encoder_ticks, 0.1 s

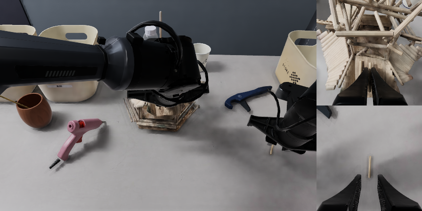R joints 20 90 -34 -32 26 67, 276 -285 52, 34 -17 -93, -45 -89 0, 25. L joints -65 115 -86 41 54 -84, 348 -15 125, 60 6 -80, 11 -99 1, 3. Camera -18 -2 463, 71 0 -71, 2 -100 1
2276,3070,1660,1684,2345,2807,25,1309,3361,1072,2519,2667,1091,3

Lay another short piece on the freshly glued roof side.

2276,3070,1660,1684,2345,2807,26,1310,3369,1078,2519,2658,1091,0
